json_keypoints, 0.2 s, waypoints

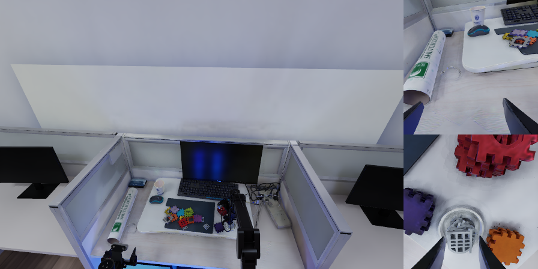R 469 -244 107, 20 9 -98, 69 -72 7, 38. L 240 303 118, 96 3 -27, 1 -100 -7, 87. Camera -268 -144 1121, 86 9 -50, 10 -99 0
{"right": {"points": [445.0, -254.7, 224.1, 448.9, -222.7, 105.0, 488.8, -264.4, 109.2]}, "left": {"points": [124.0, 299.1, 150.3, 240.2, 249.2, 114.2, 238.8, 356.3, 121.8]}}

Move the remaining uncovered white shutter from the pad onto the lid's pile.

{"right": {"points": [437.2, -217.5, 239.0, 441.1, -186.2, 119.7, 480.8, -227.5, 124.0]}, "left": {"points": [124.0, 299.1, 150.4, 240.2, 249.2, 114.5, 238.9, 356.3, 122.0]}}
